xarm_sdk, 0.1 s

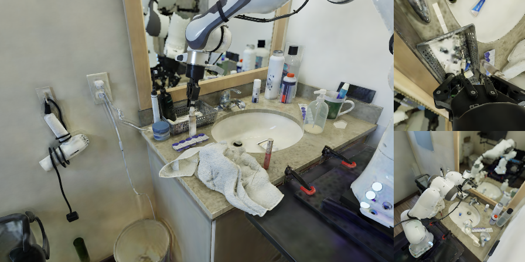R 668 164 94, -11 26 -96, -92 33 19, 40. Camera -99 622 503, 72 -46 -51, -54 -84 -1
arm.set_servo_cartesian([668.4, 164.4, 94.1, 168.6, 11.6, -111.8])
arm.set_gripper_position(387)

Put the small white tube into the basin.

arm.set_servo_cartesian([669.5, 161.0, 85.2, 169.1, 11.2, -112.3])
arm.set_gripper_position(295)
